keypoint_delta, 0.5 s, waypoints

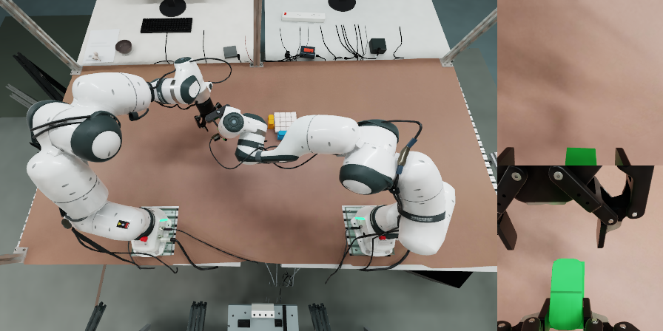R -143 923 472, -23 91 35, 84 0 55, 31. L -193 936 522, 20 94 -28, 82 0 57, 89. Camera 1054, -2 95 31, 100 2 0

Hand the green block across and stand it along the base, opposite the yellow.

R598493506535500525485500487 L495470506500500500500499500
